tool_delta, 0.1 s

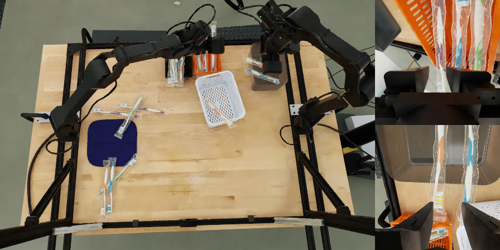R 270 852 491, -12 98 14, 0 14 -99, 26. L 92 944 591, 56 67 49, -83 49 27, 27. Camera 1027, 0 96 26, 100 0 0

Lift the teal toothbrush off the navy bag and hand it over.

R500500500500500500499 L500501485500500500499
